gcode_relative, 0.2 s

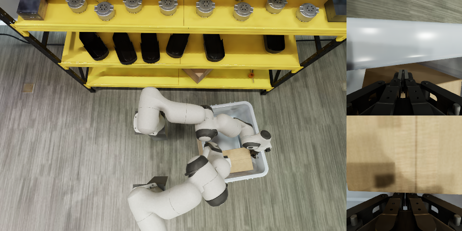R 437 -33 208, -1 7 -100, 10 -99 -7, 1. L 742 17 222, 7 -36 -93, 9 -93 37, 2. Camera 125 4 1648, 0 23 -97, 100 -2 0

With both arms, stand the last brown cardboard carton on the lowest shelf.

T1 G91 G1 X-2.5 Y1.6 Z20.1 A-0.2 B0.2 C0.1 S0.4
T2 G91 G1 X-6.7 Y2.6 Z26.4 A-0.1 B0.6 C0.0 S1.4
